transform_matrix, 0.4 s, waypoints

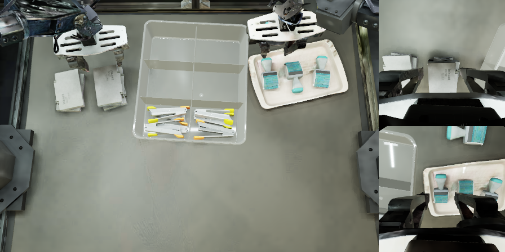R 256 -180 95, 1 0 -100, 12 -99 0, 41. L 238 216 66, 2 0 -100, 20 -98 1, 64. Camera -120 -1 850, 26 2 -97, 1 -100 -1
right matrix: 0.993 0.120 0.009 0.256 0.120 -0.993 -0.003 -0.180 0.008 0.004 -1.000 0.095; gripper: 0.041
left matrix: 0.981 0.195 0.018 0.238 0.195 -0.981 -0.002 0.216 0.017 0.006 -1.000 0.066; gripper: 0.064

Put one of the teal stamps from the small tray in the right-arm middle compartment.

right matrix: 0.992 0.126 0.008 0.254 0.126 -0.992 -0.006 -0.179 0.007 0.007 -1.000 0.020; gripper: 0.042
left matrix: 0.980 0.196 0.017 0.238 0.196 -0.981 -0.001 0.216 0.017 0.005 -1.000 0.066; gripper: 0.065
